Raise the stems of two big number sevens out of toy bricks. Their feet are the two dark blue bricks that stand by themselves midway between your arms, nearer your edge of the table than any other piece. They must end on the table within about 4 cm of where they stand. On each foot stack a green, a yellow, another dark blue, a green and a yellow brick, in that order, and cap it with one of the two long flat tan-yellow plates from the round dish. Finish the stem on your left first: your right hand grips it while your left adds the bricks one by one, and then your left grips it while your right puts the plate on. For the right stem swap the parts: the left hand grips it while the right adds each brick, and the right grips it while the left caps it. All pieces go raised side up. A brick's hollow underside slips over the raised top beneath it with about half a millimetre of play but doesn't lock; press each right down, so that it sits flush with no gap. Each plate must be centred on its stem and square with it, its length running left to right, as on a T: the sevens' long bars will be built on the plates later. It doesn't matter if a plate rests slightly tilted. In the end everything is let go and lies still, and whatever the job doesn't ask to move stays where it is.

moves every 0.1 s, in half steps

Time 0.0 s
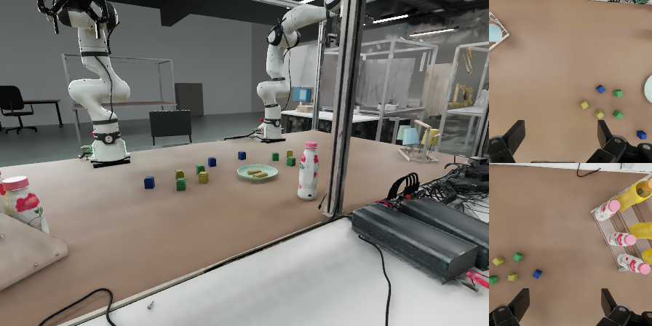C516 R391466434500600492419495442088e340424542 L626464587501600490419495442089e562422691

R513514522496500498488 L486518499503502501476
R525530546491500494488 L470536497503506501476
R536542567488500491488 L457552495504508500478
R526532571490502492500 L460544496502508499495
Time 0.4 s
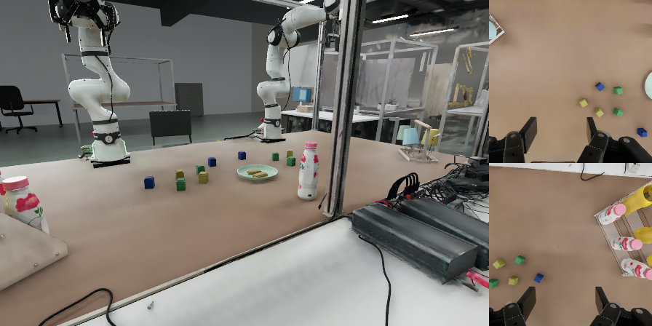C516 R396471437502599489420495441076e338422546 L623469586499600492418495444065e561422691

R524532582489502490500 L456544501502508499500
R523532584488504488500 L455542506503508498500
R528540588487504487500 L450546509503508498500
R522534575491504489500 L458534511502506496500
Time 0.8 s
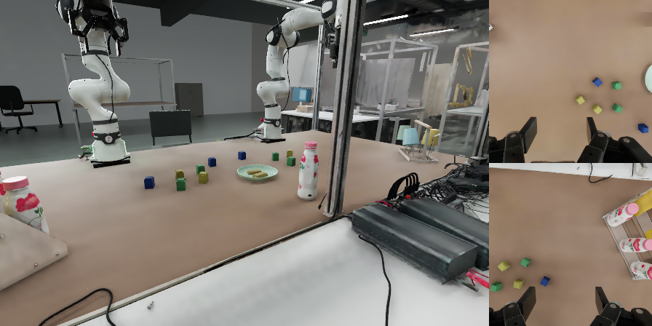C516 R401476446505599484420495440076e334420557 L617477584498600495415495447065e560421691

R523534577489504490500 L458538511502506496500
R526536578488504488500 L456540512502508496500
R532540584486504485500 L452546510502508496500
R524532570490504487500 L462536511501506495500
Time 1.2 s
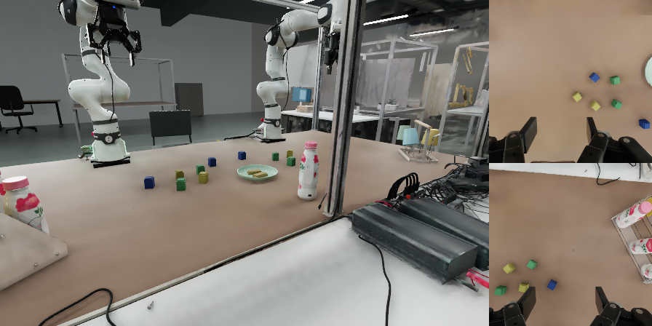C516 R406482456509597479420494440076e330419566 L610484584497600497413495450065e558421692

R521532574490504487500 L460538510501506495500
R524532574489504486500 L458540511501506495500
R530536580486504485500 L453546512503508493500
R523528568488504488500 L462534511501506495500
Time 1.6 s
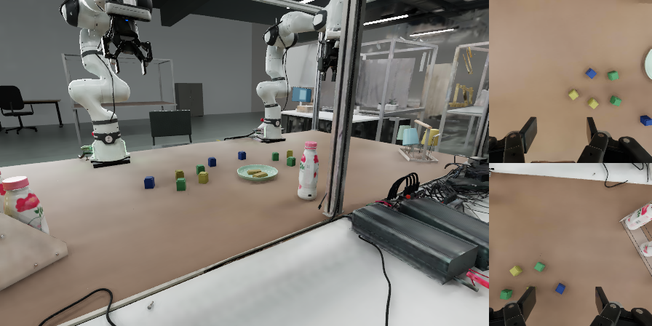C516 R411488465513596474420495440076e326419574 L604492583496600499412496454065e557421693

R522530571488504488500 L462536511503506493500
R523530573487504487500 L462538511503506493500
R529534578486504485500 L459544509503506493500
R521526566490504487500 L467534511503506493500
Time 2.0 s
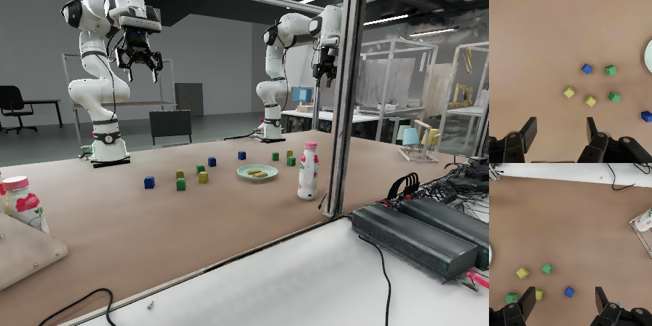C516 R417494474517593469420495440076e323420581 L598499583495600501410496457065e556421693

R520528568490504487500 L466536509503506493500
R523528568490504487500 L466538509503506493500
R528534574487504487500 L460544508503506493500
R521526562490504487500 L469536507502504492500
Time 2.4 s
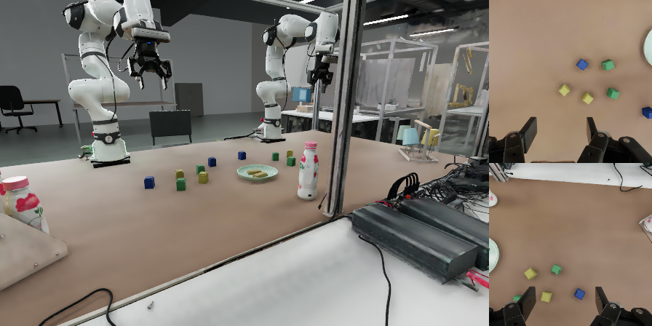C516 R422500484521591465420495440076e321421586 L592506583495600503408496460065e555421693

R520526565490504487500 L468538505503506493500
R521526566489506486500 L467542504503506493500
R527530572486506485500 L462548502503508493500
R518524561488504488500 L471538501503506493500
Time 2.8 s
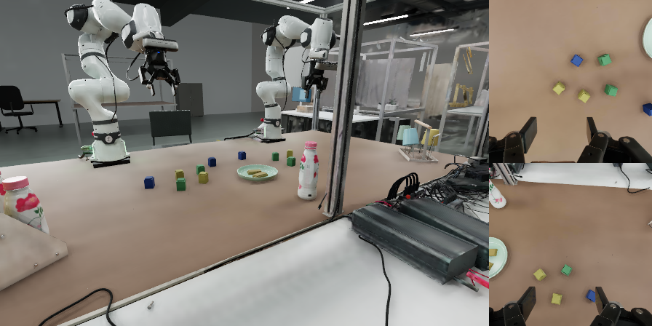C516 R427506493525588460420496440076e319423591 L585512583495600505407497464065e555421692

R518526561488504488500 L469542500503506493500
R518524561487504487500 L469546495503506493500
R526528566486504485500 L465554493503506493500
R516522553488504488500 L474544495503506493500
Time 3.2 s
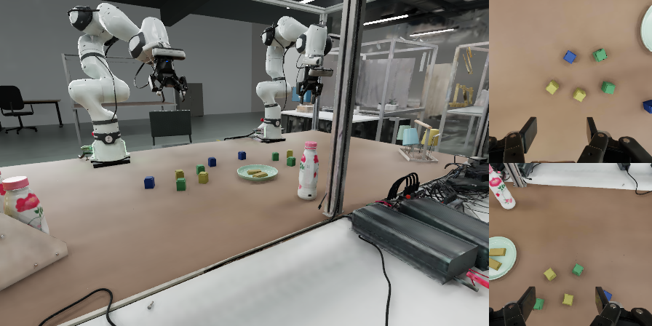C516 R433512503529585456420497440076e319424595 L579519583495600507406497467065e554421691

R517522555488504488500 L471548494504506495500
R519522554486504488500 L471548494506506494500
R526526562485504486500 L465554493506508494500
R515520545485504490500 L473544493503506493500
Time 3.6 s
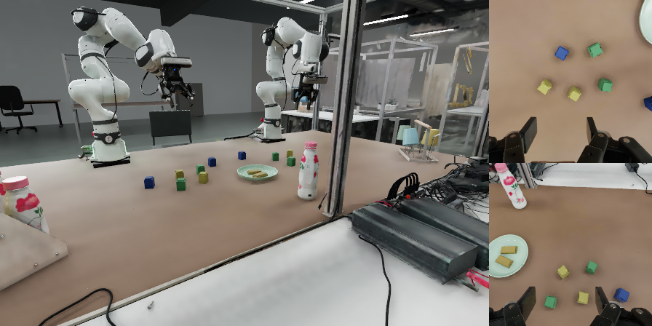C516 R438518514534582454420499440076e320425598 L574527583494599510404497471065e554422688

R513520541483506491500 L470546493503506493500
R516520537482506490500 L470548493503506493500
R522524545481506488500 L465554493503508493500
R514516531482506490500 L473544493503506493500
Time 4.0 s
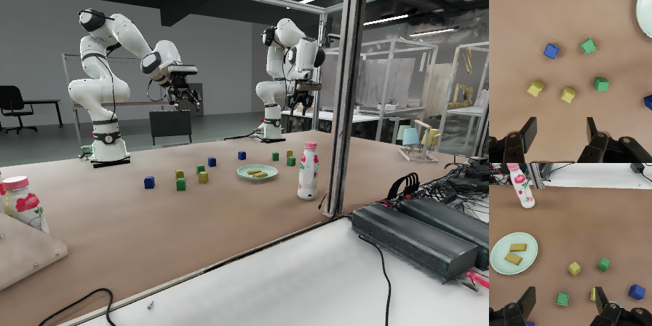C516 R443524524537579450420499440076e323428603 L568534582495599512403498474065e555423685

R516516530480506491500 L471546494503506493500
R520516533479504489500 L470548493503506493500
R528522542478504487500 L464554491504508495500
R519514528479504489500 L473544493503506493500
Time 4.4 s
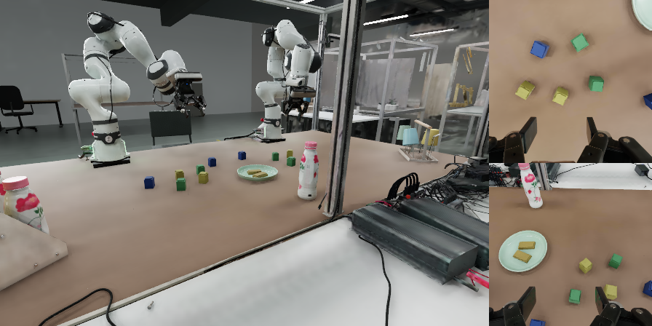C516 R447530533540575447420500440076e326431609 L562541582495599514403498478065e555424681

R521516527479504489500 L470546493503506493500
R525514529478504487500 L469550491503508493500
R533520539477504486500 L463554492504508495500
R528510527479504489500 L472544492502506496500
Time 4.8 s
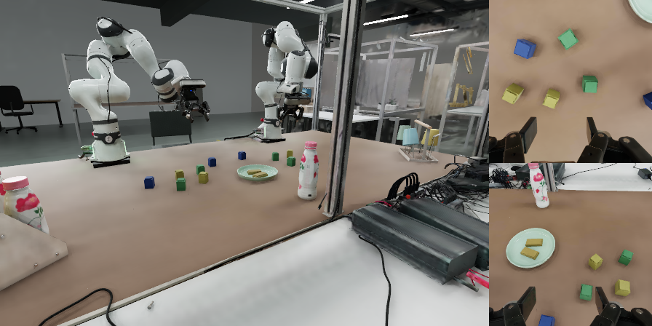C516 R451536542543570443420499440076e329437617 L556548581495598517402498481065e555426676

R534510529478504487500 L472548492501506495500
R541510533480504486500 L472550492501508495500
R547516544479504485500 L466556490503508493500
R541510529482504485500 L474546492503506493500
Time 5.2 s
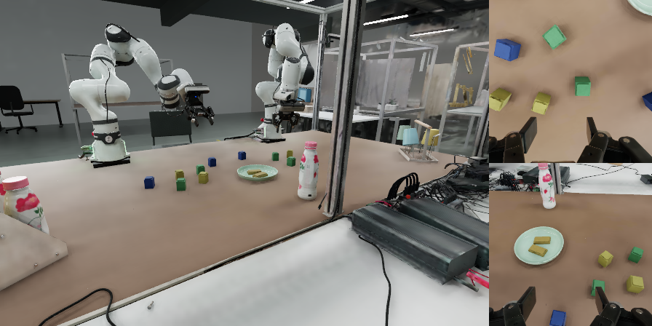C516 R455541550545565439420498440076e331444625 L551556581495598519401498485065e555428672

R542510531480504486500 L476552491504506495500
R544512534479506485500 L477554488502506496500
R550520544481506484500 L475560485501508495500
R543514532482506485500 L481548484501506495500
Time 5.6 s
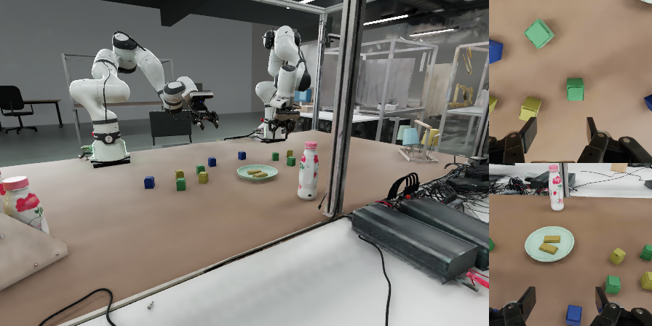C516 R460546559548560436421499439076e332453633 L546564582496598521401498488065e555430667

R543514532480506486500 L483554484501504495500
R547516535479506485500 L490558483
R551524546481506484500 L491566482
R544516534483506484500 L495554484
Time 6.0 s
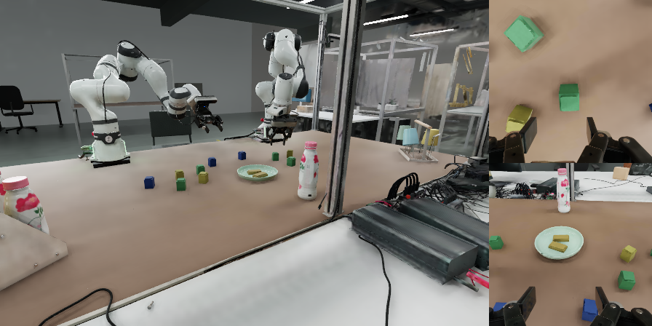C516 R465552568550554433420498439076e332464639 L544573581496598522401498489065e555434662

R547518535482504485500 L498536485
R550522536481504484500 L502514485
R554528547481504484500 L504500484497500495500
R547520535483504484500 L507494484497500495500
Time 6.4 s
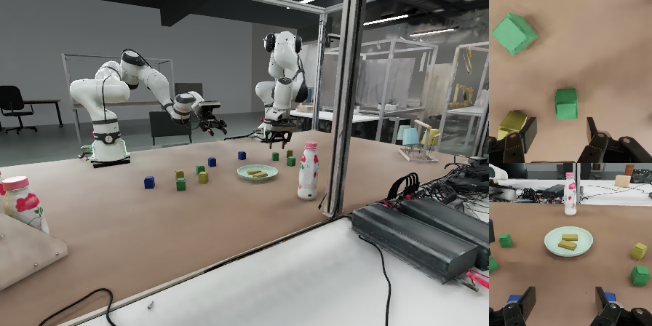C516 R469557576552548430420498440076e332475644 L543576581496597522401498489065e556436659

R551524534483504484500 L505496485497502495500
R556530534482504483500 L506496487499502494500
R562540540482504483500 L504498491
R555532530485504483500 L501500495
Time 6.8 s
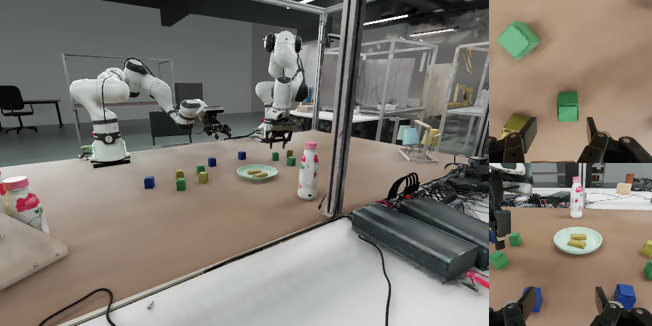C516 R475563584554542427420498440076e334486646 L544576580498598521401500490065e556436659

R559538525487504487500
R564544520490502487500
R566550521492502491500 L503502501
R558542514495502491500
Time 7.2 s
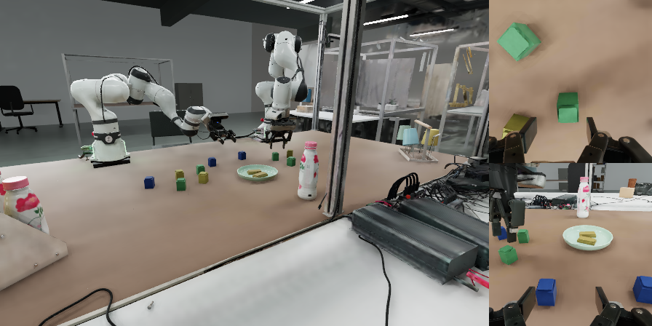C516 R481571589555538425420497440076e338496647 L544576579498598521400501490065e555436659

R555538509495504491500
R549534503495504491500e546540491
R543530502498504492500e545530489
R539526500496502493500
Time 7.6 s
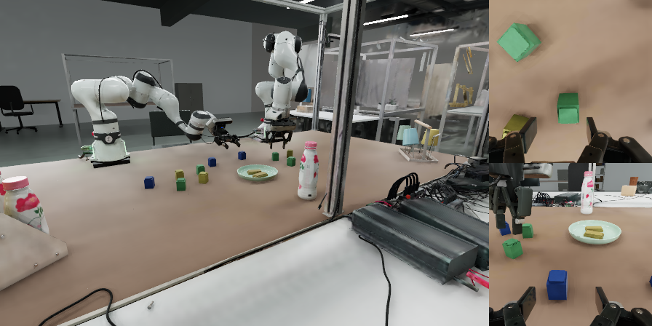C516 R487577591555537425420498440076e344501646 L544576579498598521400501490065e555436658

R534518498497502495500
R530510496494502494500
R526506496494502494500
R526506496493500492500e526508493
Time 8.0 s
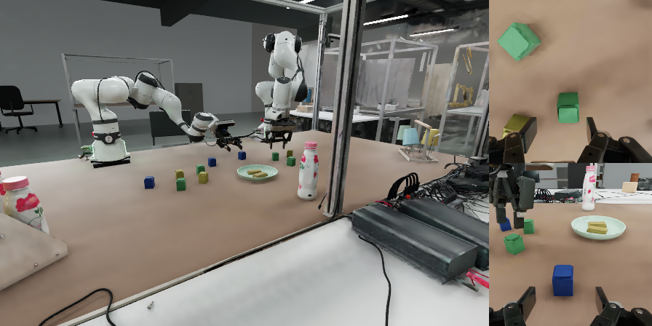C516 R490581591554538425419498441076e348502645 L544576579499598522400501490065e555436658

R525506494493500492500e528506492
R525508494496502493500
R519504493
R516496495
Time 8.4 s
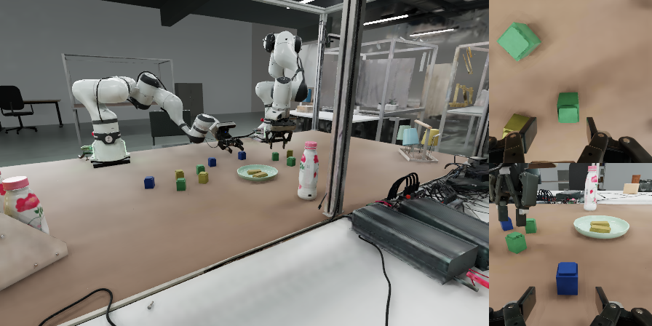C516 R491583591555536425420499441076e350503645 L544576579499598522400501490065e555436658

R513492494
R509492495
R508492493
R508492493
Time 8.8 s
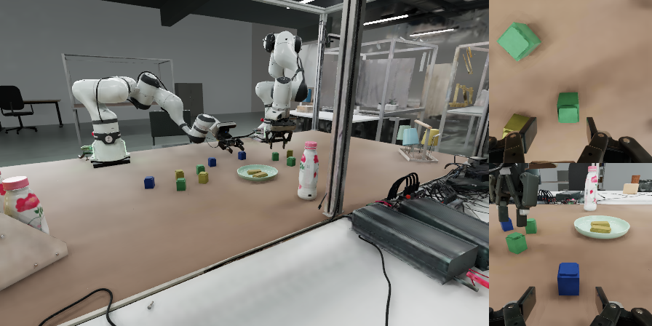C516 R492583591555536424419499441076e351503644 L544576579499598522400501490065e555436658

R508492493
R509494495
R507494496
R504496500
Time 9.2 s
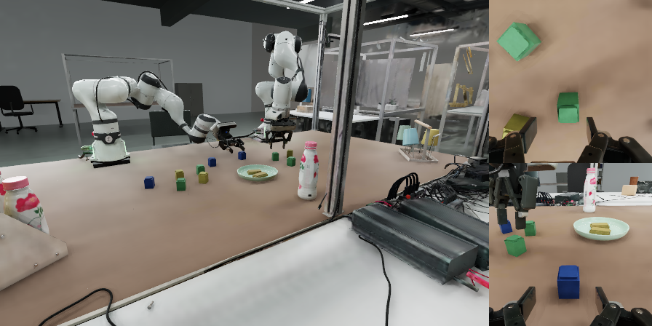C516 R493582591555535424419499442076e352503644 L544576579499598522400501490065e555436658

R503496501
hold
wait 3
R503514489498502501500 L496510505498498501500
R505532478498506501500 L492520507
